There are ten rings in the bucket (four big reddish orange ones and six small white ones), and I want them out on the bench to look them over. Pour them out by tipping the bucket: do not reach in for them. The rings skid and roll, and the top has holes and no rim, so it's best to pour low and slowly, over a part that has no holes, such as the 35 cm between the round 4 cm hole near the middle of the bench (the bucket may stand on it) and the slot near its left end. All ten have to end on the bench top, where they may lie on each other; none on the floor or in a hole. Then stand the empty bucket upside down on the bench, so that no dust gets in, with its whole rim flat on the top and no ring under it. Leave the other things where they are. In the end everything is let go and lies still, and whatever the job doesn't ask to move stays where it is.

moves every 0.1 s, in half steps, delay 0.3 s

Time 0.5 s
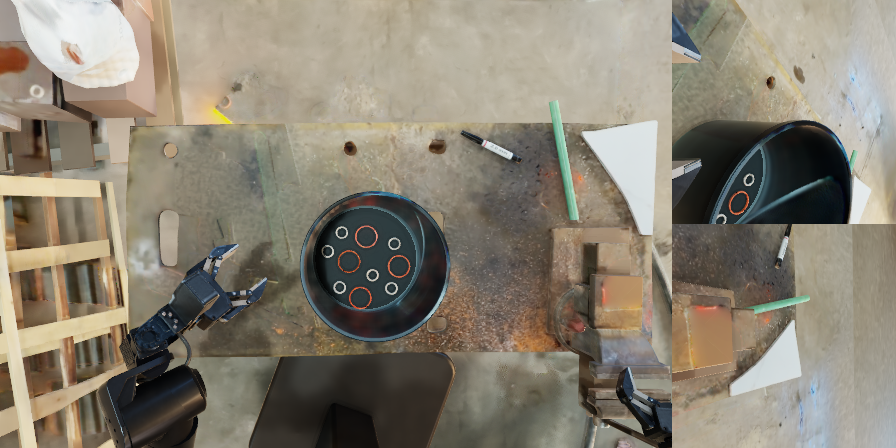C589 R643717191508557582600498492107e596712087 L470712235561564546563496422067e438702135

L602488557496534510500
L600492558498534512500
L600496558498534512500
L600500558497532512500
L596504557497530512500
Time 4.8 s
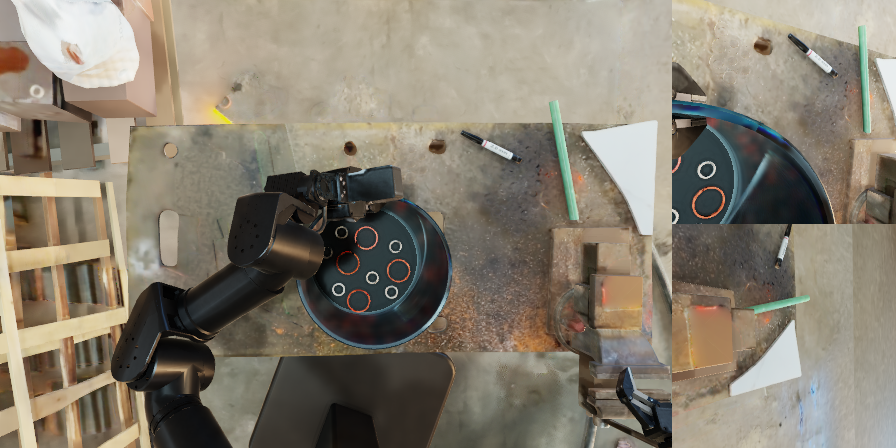C589 R643717191508557582600498492107e596712087 L522720262560580499505495400011e443687198

L502492499
L500494500
L500496500
hold
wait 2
L478484509507500501490
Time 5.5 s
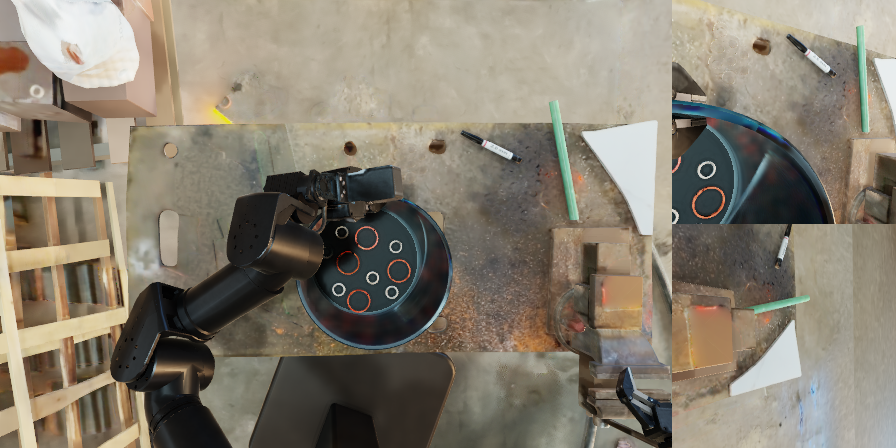C589 R643717191508557582600498492107e596712087 L522719262561579499505496400011e442686198

L457470516514500503490
L430454525522498506490
L418448526527498508490
L410446529533498510490
L410448527534500509490
L433468517525500507490
L458486509513498505490
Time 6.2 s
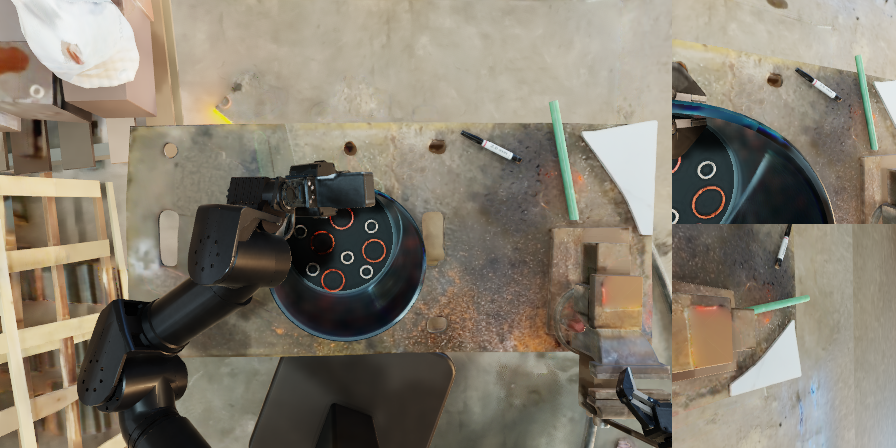C589 R643717191508557582600498492107e596712087 L508708267558581513504513401011e433681194

L473494503508498503490
L473488507510498504490
L471488508512500503490
L471488508512500503490
L471490508510498502490
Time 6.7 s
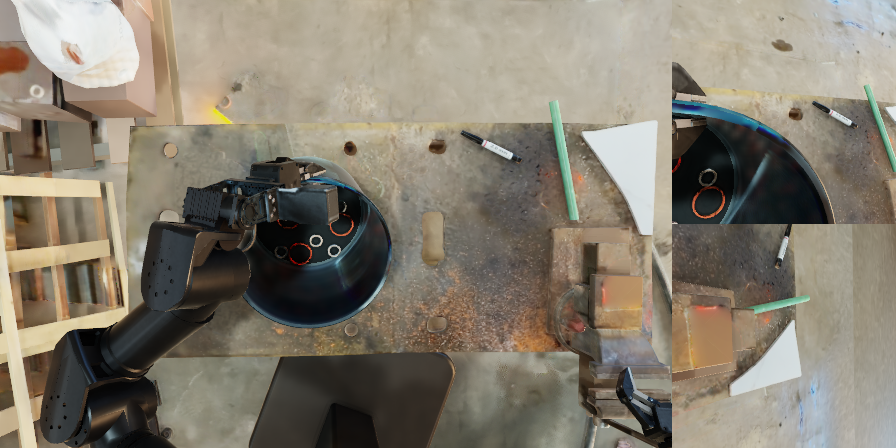C589 R643717191508557582600498492107e596712087 L495701270554580527503530405011e424676187

L473490507512498503490
L473490507512498503490
L472490505512500503490
L470490506512500503490
L470492506512498503490
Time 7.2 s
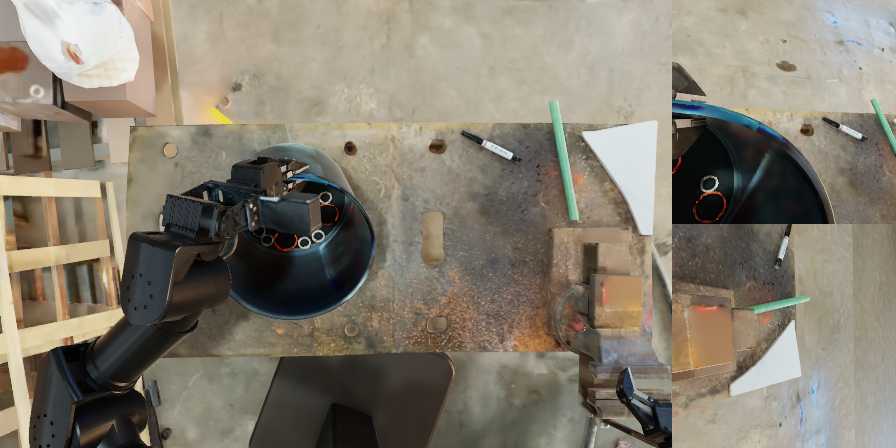C589 R643717191508557582600498492107e596712087 L489698272552578535503539408011e420676182

L472492505512498503490
L484496503507500501490
L482496503510500502490
L474494505512498503490
L467494505514498503490
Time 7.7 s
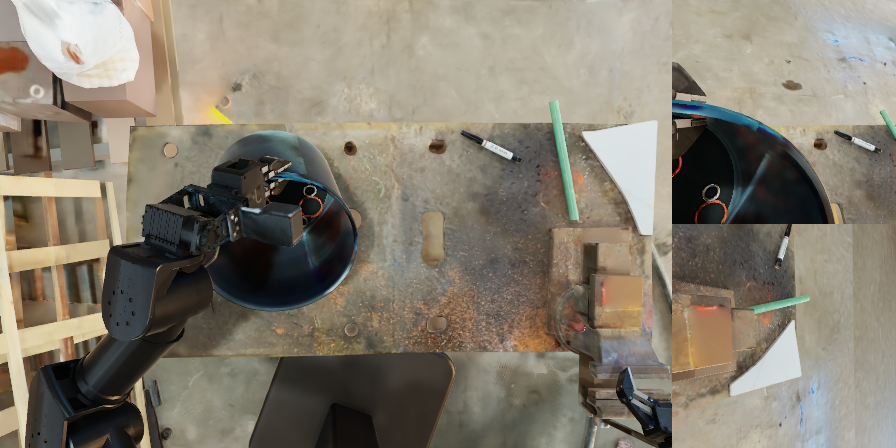C589 R643717191508557582600498492107e596712087 L482695273550576542501548412011e419677176

L469494504514500503490
L467494505514498503490
L476498506510496502490
L477500503510498502490
L475498502515500505490
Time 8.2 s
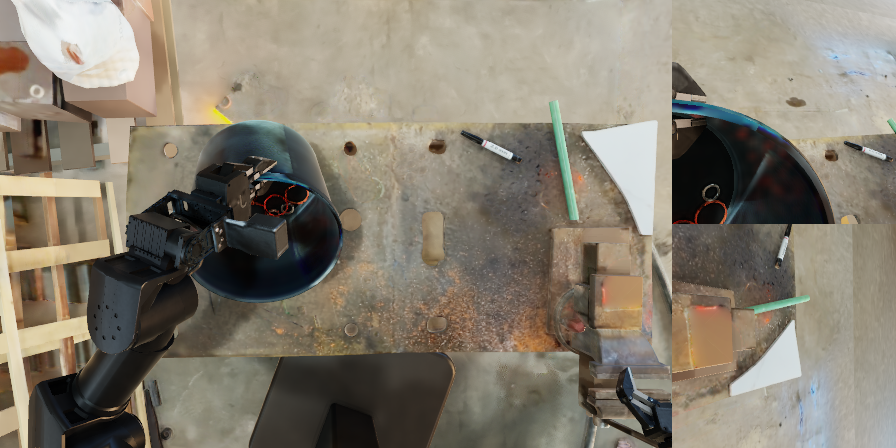C589 R643717191508557582600498492107e596712087 L476693273548572550499557418011e418679171

L467498503517498504490
L466500501517498504490
L472500501512498503490
L472502501512498503490
L468502502517498504490
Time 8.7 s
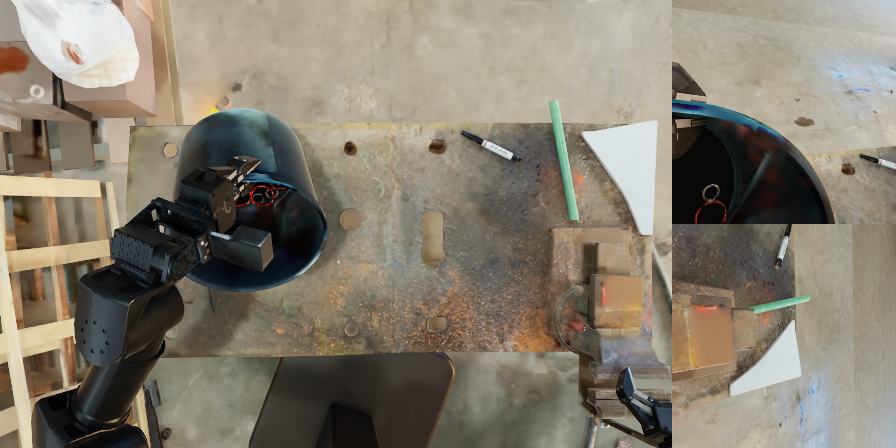C589 R643717191508557582600498492107e596712087 L470692273546567558497567425011e418683165

L463504500519498505490
L465502500519498505490
L466506497517498504490
L468508496519498505490
L467510494519498505490
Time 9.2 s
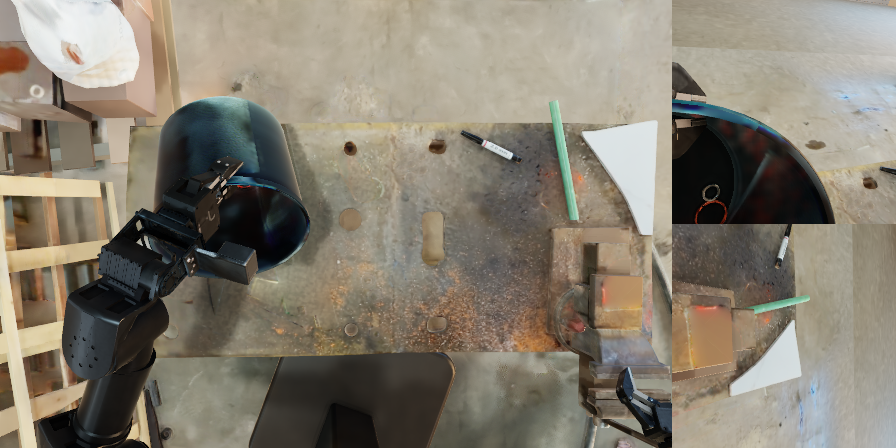C589 R643717191508557582600498492107e596712087 L463692273544560567495577436011e419686157

L472510495514498503490
L474514496517498504490
L475514493519498505490
L472520490519498505490
L478514494515498505490
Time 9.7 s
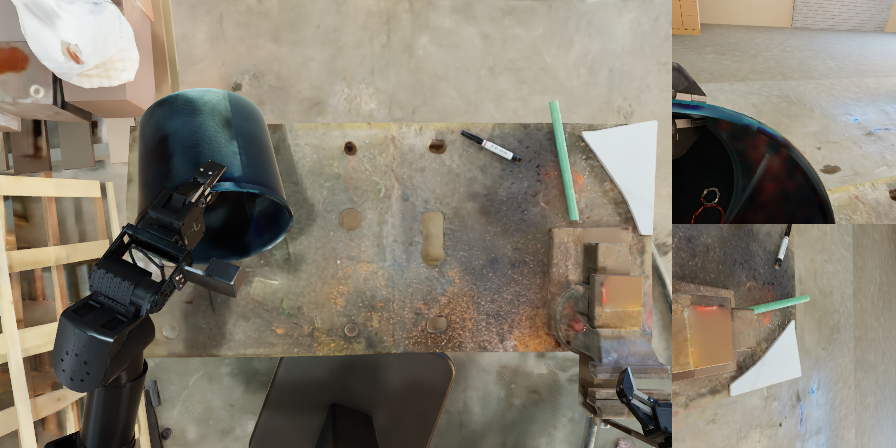C589 R643717191508557582600498492107e596712087 L457693272542549576492586449011e421689149

L481518491514498503490
L485518489519500505490
L481526486518498506490
L485518491512498503490
L491518489512500502490
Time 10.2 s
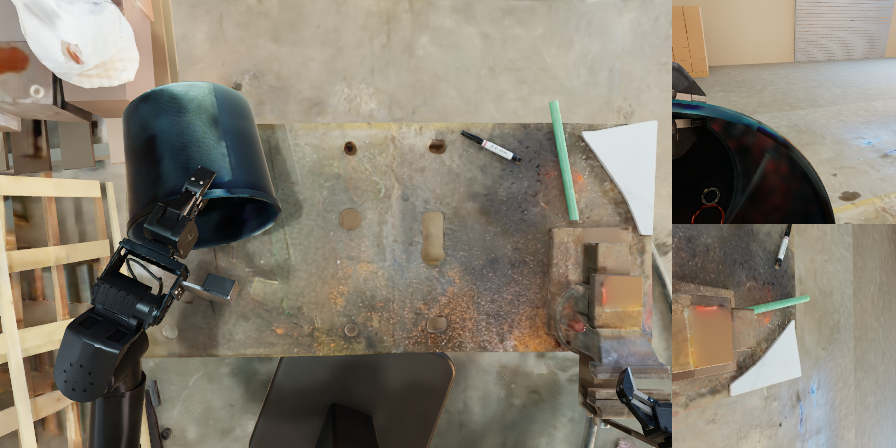C589 R643717191508557582600498492107e596712087 L452697270539538584488592464011e424691141

L495520487516500502490
L494526485516500502490
L499526483512500503490
L502524480510500502490
L506522478509500501490
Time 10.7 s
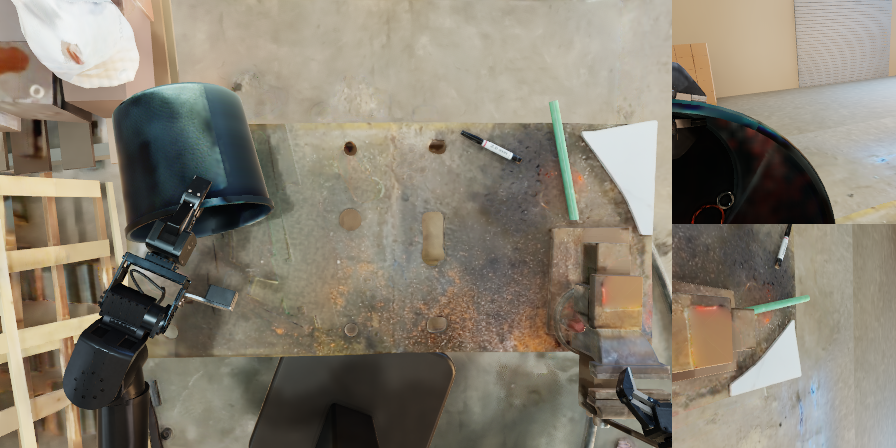C589 R643717191508557582600498492107e596712087 L450702267538527588485596477011e428693135

L509522479509500501490
L507518482507500501490
L509512481510502502490
L510510476512502502490
L511512474510500502490
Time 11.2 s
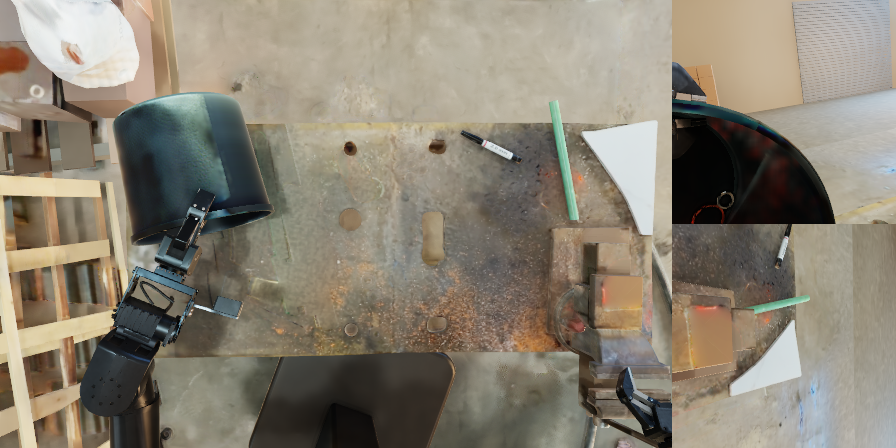C589 R643717191508557582600498492107e596712087 L450708263537521591482597485011e432695129

L510508472512500502490
L510500472513500501490
L509500479509500501490
L509500479510502502490
L511498474512502503490e498484475
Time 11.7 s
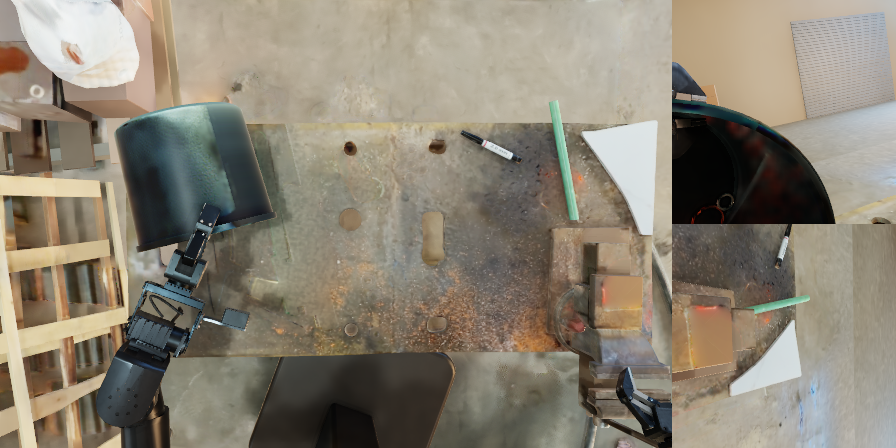C589 R643717191508557582600498492107e596712087 L452710257536513592480598494011e436696123

L509500479509500501490e493480479
L510502478507502501490
L511500474512502503490
L509498479510500502490
L509500479509500501490e494482481
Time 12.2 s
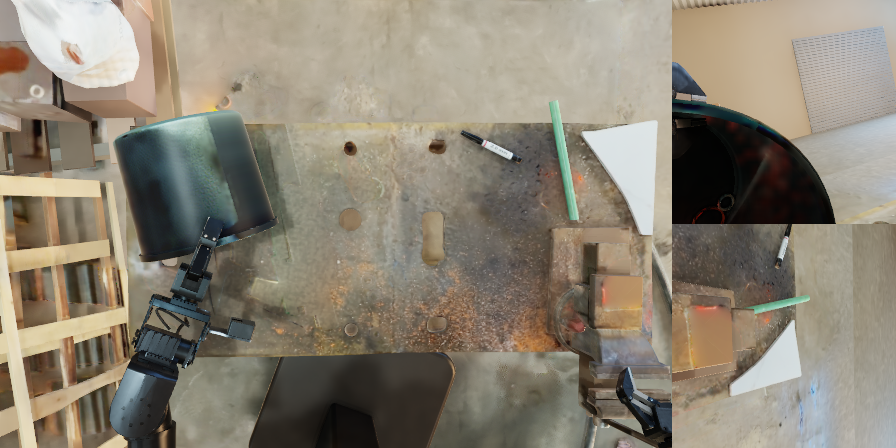C589 R643717191508557582600498492107e596712087 L453711252536506593478598502011e437694118

L511496474512502502490e489476479
L512502477508502503490
L509502479510500502490
L509498475512500502490e497482482
L509498479509500501490e484474487
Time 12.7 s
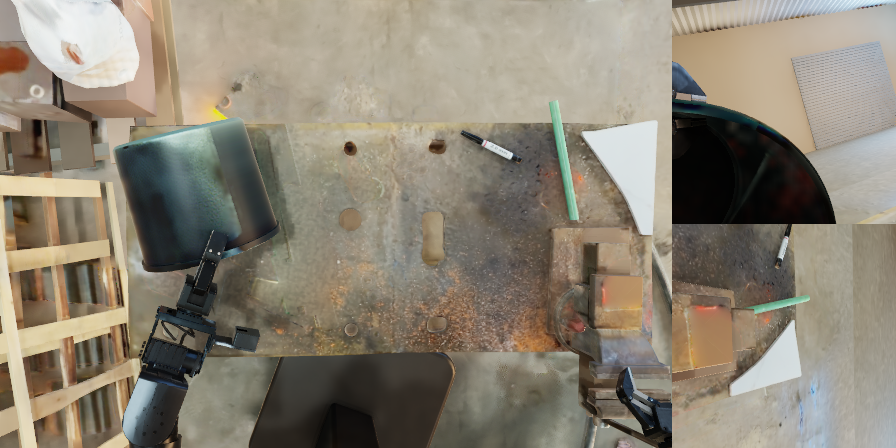C589 R643717191508557582600498492107e596712087 L455711246536499593476596511011e437691113

L511502476508502503490
L512502473512504503490
L509502479510502502490
L504506479510500502490e490484491
L506504474514500503490e488480492
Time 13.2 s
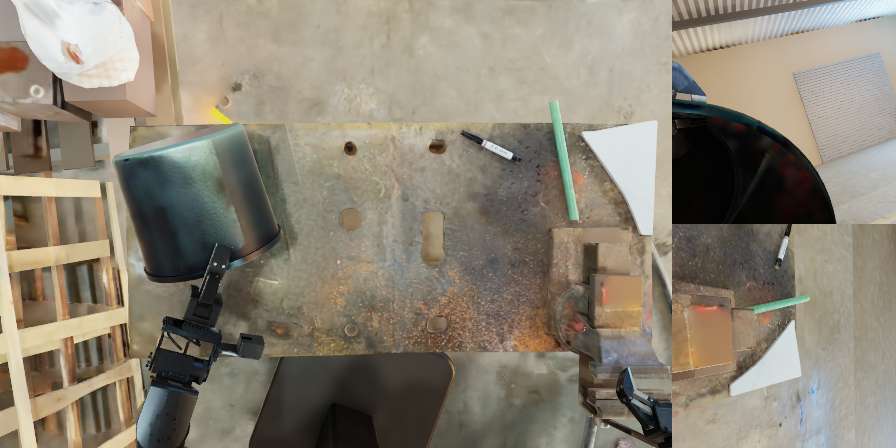C589 R643717191508557582600498492107e596712087 L456711241537492593473594519011e437688109

L509508479508502503490
L507510480510500502490
L507508475515500505490
L508510473516500502490e495492498
L506510474516500502490e486490504
